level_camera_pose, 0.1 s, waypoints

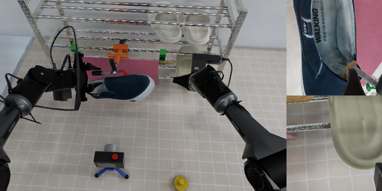R 176 614 494, 8 80 60, 99 0 -13, 0. L -155 557 475, 51 61 61, -4 -69 72, 40. Camera 764, 0 81 58, 100 0 0
R544654373508580560599500487000 L461639369551561561496431572040

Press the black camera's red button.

R544654374508580560599500486000 L461638369550560563495430571040
